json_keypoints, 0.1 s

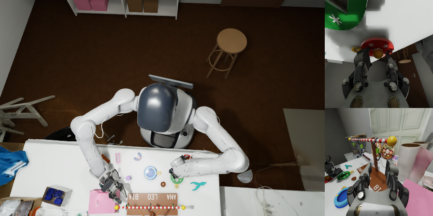R 545 -98 205, 49 85 20, 87 -48 -6, 41. L 233 230 24, -25 24 -94, -67 -74 -1, 39. Camera 328 77 1340, -31 -8 -95, -25 97 0
{"right": {"points": [486.8, -200.1, 180.6, 518.6, -83.4, 206.8, 571.7, -112.9, 203.1]}, "left": {"points": [263.5, 201.3, 136.5, 213.6, 208.1, 23.7, 252.9, 251.8, 24.2]}}

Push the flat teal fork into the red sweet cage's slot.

{"right": {"points": [486.8, -200.2, 180.7, 518.5, -83.3, 207.1, 572.1, -113.1, 203.3]}, "left": {"points": [267.0, 198.9, 165.0, 216.7, 204.9, 52.2, 256.5, 249.4, 52.6]}}
